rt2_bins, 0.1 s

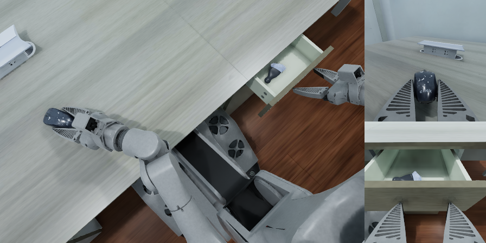R 193 -486 -95, 72 0 -70, 0 -100 0, 107. L 605 254 44, 82 42 -38, 46 -89 1, 57. Camera 197 134 816, 20 -18 -96, -67 -74 0

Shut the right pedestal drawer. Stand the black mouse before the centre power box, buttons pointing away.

0 140 128 128 127 121 128 25 120 142 129 127 128 117 221
